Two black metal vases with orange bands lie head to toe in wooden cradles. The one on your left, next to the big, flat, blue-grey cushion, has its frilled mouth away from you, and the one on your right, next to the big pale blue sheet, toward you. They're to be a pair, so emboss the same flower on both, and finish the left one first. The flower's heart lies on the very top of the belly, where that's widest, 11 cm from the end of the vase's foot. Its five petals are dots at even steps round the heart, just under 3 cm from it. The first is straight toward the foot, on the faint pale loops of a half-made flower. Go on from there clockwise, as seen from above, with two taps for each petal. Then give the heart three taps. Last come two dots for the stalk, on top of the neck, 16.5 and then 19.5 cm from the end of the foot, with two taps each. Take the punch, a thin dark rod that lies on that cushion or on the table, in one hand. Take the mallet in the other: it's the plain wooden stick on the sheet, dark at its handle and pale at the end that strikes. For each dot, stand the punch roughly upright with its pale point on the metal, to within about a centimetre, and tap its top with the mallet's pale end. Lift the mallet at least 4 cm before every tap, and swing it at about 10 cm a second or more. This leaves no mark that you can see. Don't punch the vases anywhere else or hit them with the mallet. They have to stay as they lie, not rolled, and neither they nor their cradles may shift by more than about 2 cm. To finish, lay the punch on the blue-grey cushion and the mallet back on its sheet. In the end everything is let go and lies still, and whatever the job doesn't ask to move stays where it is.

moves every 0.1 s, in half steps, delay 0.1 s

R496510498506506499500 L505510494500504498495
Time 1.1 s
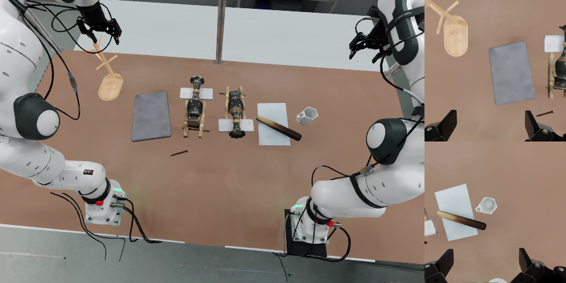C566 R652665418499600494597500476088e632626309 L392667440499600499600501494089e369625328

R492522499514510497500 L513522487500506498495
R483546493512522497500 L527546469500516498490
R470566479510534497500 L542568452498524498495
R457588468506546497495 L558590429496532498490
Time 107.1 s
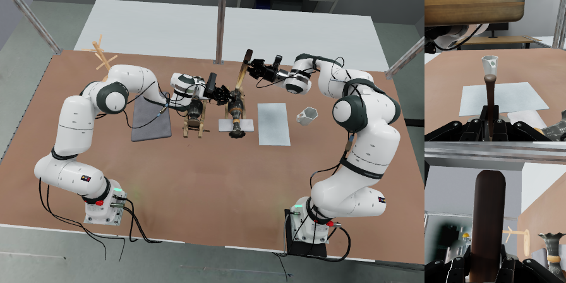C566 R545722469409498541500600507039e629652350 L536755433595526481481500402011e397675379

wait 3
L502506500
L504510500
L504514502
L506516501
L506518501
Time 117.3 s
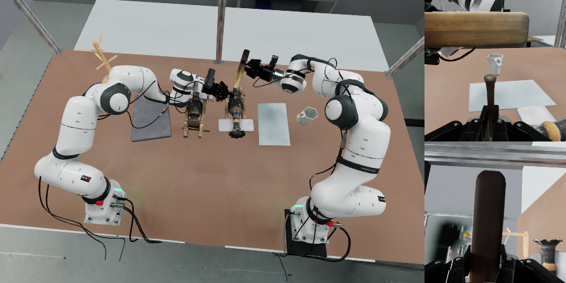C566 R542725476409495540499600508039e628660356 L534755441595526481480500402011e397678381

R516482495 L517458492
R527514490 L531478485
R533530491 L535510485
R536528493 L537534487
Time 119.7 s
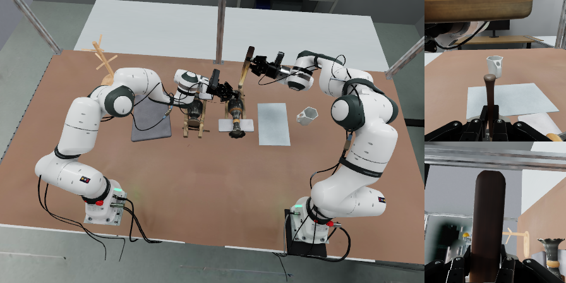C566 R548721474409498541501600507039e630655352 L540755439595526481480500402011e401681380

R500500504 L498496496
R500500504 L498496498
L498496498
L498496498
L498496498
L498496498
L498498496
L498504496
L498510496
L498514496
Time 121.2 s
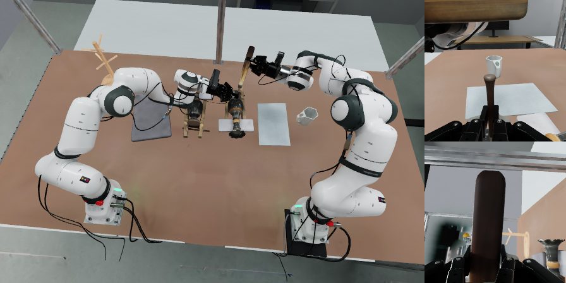C566 R548721475409497541500600507039e630655352 L540755439594526481480499402011e401681380

L498532502
L498536502
L498540502
L500500500
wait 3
R500540500
R502582500
R502620500
R502642502
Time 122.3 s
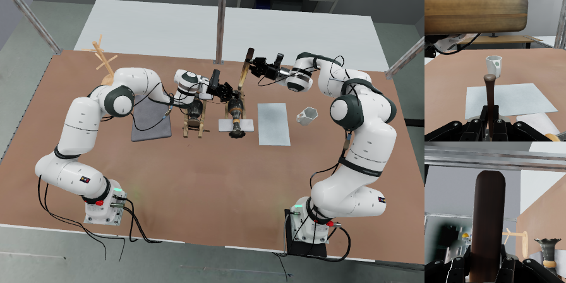C566 R548727474409498541501600506039e630657354 L540755439594526481480499402011e401681380

R502558504
R501464508
R503396506504502496490
R504354502503502494490
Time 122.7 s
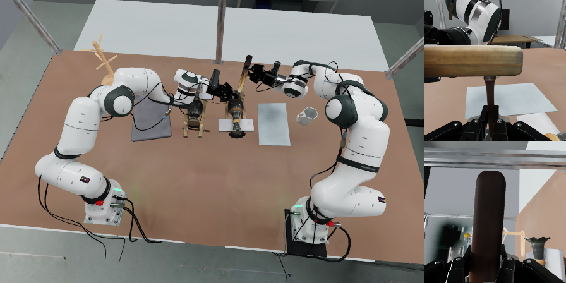C566 R548735475409495540497600507039e631664358 L540755439594526481480499402011e401681380

R501426492499502492490
R503518486495502492490
R504610480493502493490
R504664480494500497490
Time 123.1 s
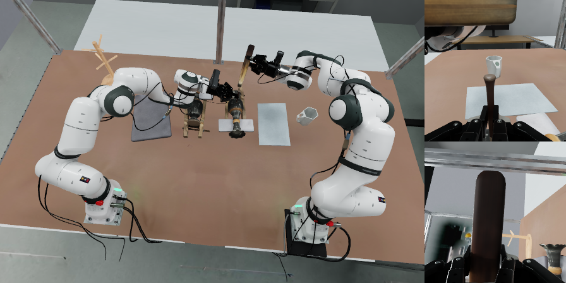C566 R548723477409495541499600509039e630659355 L540755439594526481480499402011e401681380

R505588488
R504486496
R502396500
R504350498503500494490
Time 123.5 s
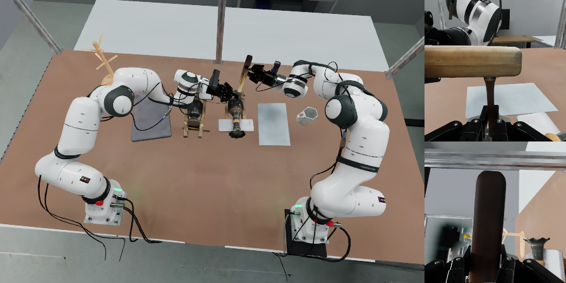C566 R548735475409495541497600507039e631664358 L540755439594527481480499402011e401681380

R503424490499500492490
R505518484495502492490
R504612478493500493490
R504666478494500495490
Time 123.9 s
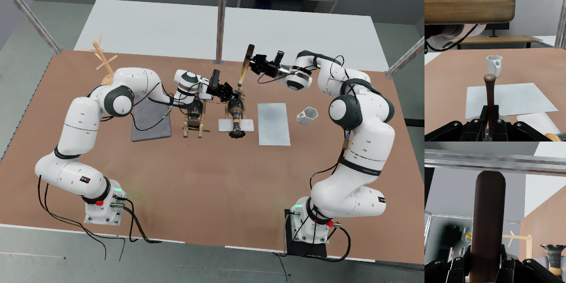C566 R548723477409495541499600509039e630659355 L540755439594527481480500402011e401681380

R503588486
R501488494
R500394498 L500484500500500496490
R502350496503500494490 L500466500
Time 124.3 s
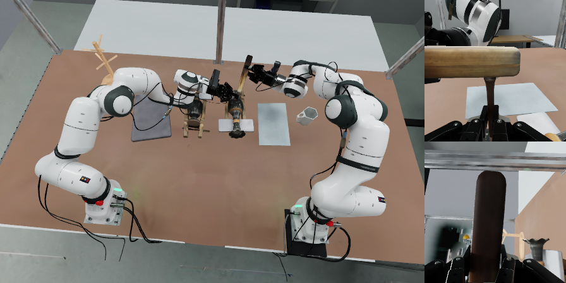C566 R548736476409495542498600506039e630663357 L540755439594527481480500402011e401681380

R503378484499500494490 L500452496
R504426472497500492490 L497442492
R505478439495500492490 L496458456
R502510413494500495490 L493476422
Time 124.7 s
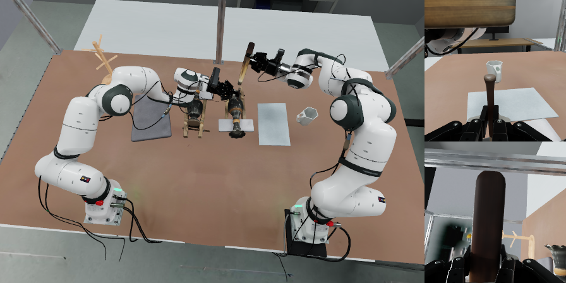C566 R548718477409494541498599510039e630656353 L541750439595525481480501402011e400679380

R504532405494500495490 L491526414
R508538405 L489568421
R513530425 L488568451
R515522444 L490552481496496498490
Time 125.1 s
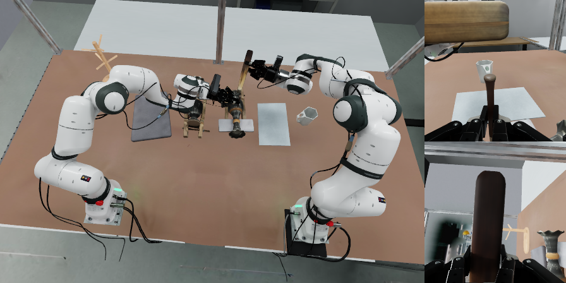C566 R546723467408498540501600507039e630652350 L541753426594526479478501402011e398674379

R515506465 L496522504496494496490
R514492475 L501506516495494494490
R512484481 L505498516495494494490
R511482483 L507496513495494494490
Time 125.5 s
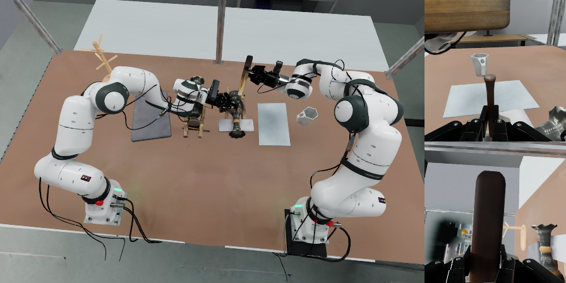C566 R546727463408498540501600507039e630651349 L539758424594527479478501402011e398675379

R511482483 L509496511495494494490
R511482483 L509498511495494494490
R511486483 L507498509497496494490
R509492485 L507500509
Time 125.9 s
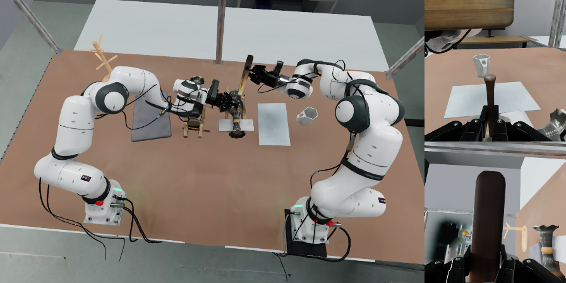C566 R547726463409498540501600507039e630651348 L539758424594526480479500402011e398675379

R505496490 L505500510
R501500494 L505498510
L505498508
R496502504 L504496504
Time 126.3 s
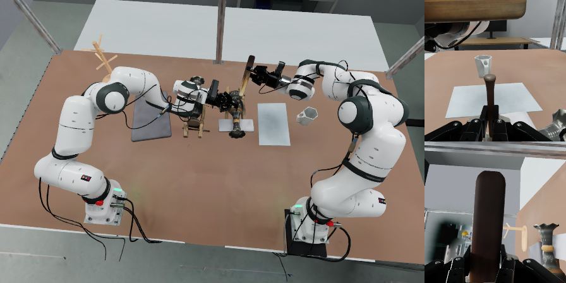C566 R548725461409498541501600507039e631648346 L539758425595525481481499402011e397676380

R499502506
R499502506
R499502506
R499502506
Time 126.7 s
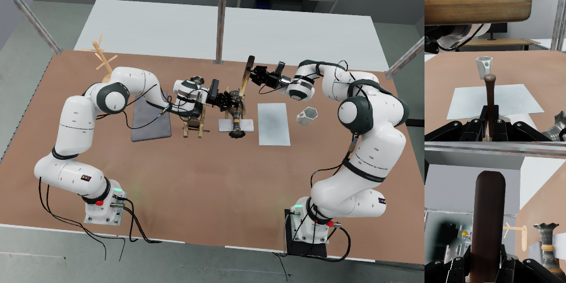C566 R548725460409498541501600507039e631648346 L540758426595524481481500402011e398676380

R499502506
R499502506
R499502506
R499502506
R499502506
R498504504
R498504504
R498504502
R498504502
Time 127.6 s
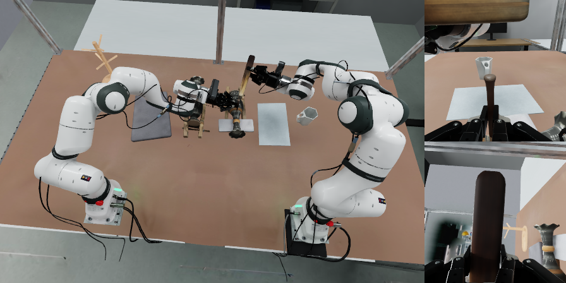C566 R548725461409498541501600507039e631648346 L540758426595523481481500402011e398676380

L500506498
L500510498
L500514498
L498518500
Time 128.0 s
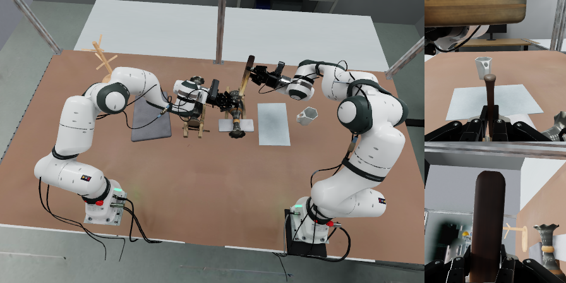C566 R548725461409498541501600507039e631649347 L540758425595523481480500402011e398676380

L498520500
L498518502
L500500500
hold
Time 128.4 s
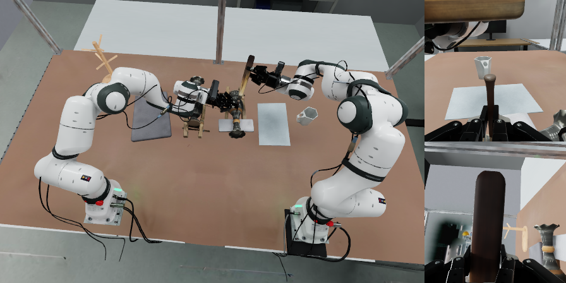C566 R548725461409497541501600507039e631649347 L540759425595523481480500402011e398677380

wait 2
R498542498
R496584498
R498624498
R498646502
R501562506
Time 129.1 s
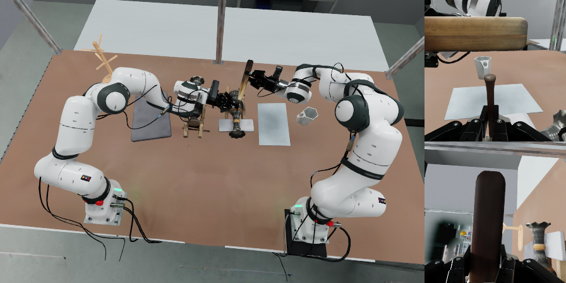C566 R547735460409499541502600507039e631652350 L540759425595523480480500402011e398677380

R501468510
R503400508
R504356504501500494490
R503428494497500494490
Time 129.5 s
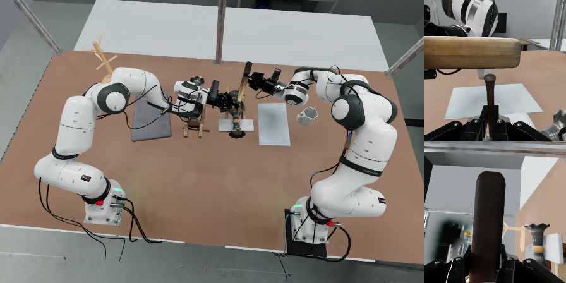C566 R547735462409494541497600509039e631656353 L540759425595523481480500402011e398677380

R505520486493502493490
R506612479491502493490
R504666480492500497490
R505588490
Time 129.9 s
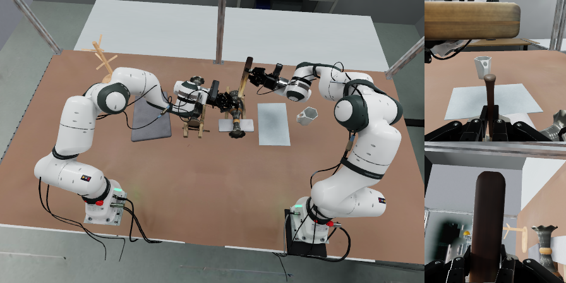C566 R547732462409496541500600508039e631653350 L540759425595523481480500402011e398677380

R502490498
R502400502 L498484502
R502354500501500492490 L498466502
R503378490497500492490 L498452498
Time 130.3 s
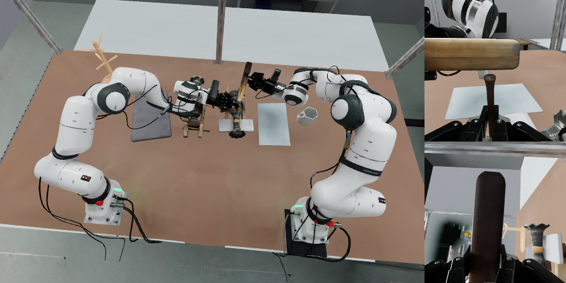C566 R547735463409494541497600508039e631656353 L540758425595524481480500402011e398676380

R504426478495500492490 L499440492
R506476457493500493490 L497458468
R509508443492500495490 L493480446
R509530441492502495490 L490526437
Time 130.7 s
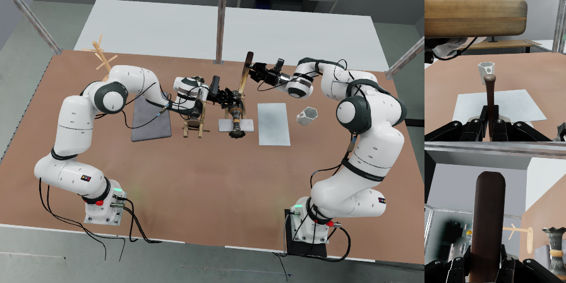C566 R546721462409494540498599510039e630649347 L541751426596523482482501402011e398673378

R511532443494502497490 L487560439
R512524455 L486562457
R513516465 L490550473
R514502475 L493528489
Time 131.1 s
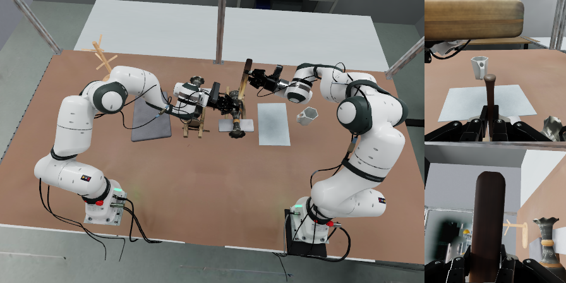C566 R545727457408497540500600507039e630648346 L540757419595526482481499402011e398672378

R512494481 L495514494
R513490485 L498506496
R513490485 L498502496
R511490485 L498502496
